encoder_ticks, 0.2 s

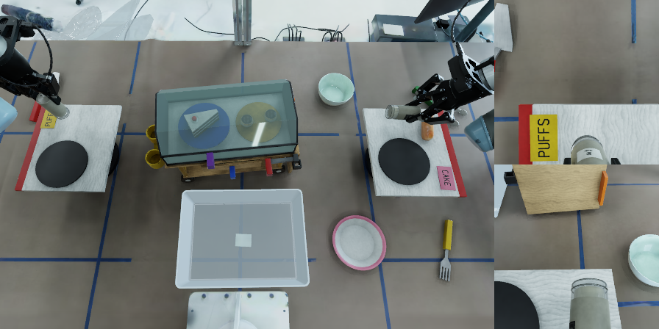R joints 69 -75 74 -27 152 -25, 565 -490 158, 3 50 -87, 100 -5 0, 40. L joints -67 -111 -94 -89 -131 -31, 602 490 202, 0 0 -100, -4 -100 0, 40. Camera 177 -26 811, 35 -1 -94, -2 -100 0
2836,1198,2894,1737,3780,1767,40,1281,790,980,1035,552,1693,40

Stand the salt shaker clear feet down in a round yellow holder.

2836,1198,2894,1737,3780,1767,0,1277,788,974,1042,550,1696,0
